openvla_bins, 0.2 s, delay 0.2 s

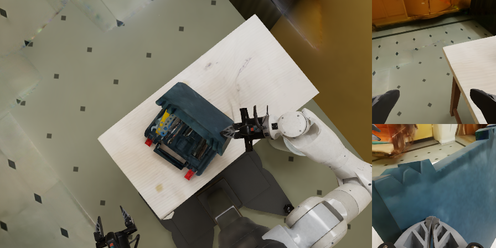R 134 33 1033, -82 14 56, -13 -99 5, 0. L -277 337 1083, -37 -69 62, 91 -41 8, 82. Camera 1272, 0 -6 -100

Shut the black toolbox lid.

123 134 133 128 129 127 0 128 128 128 128 128 128 255
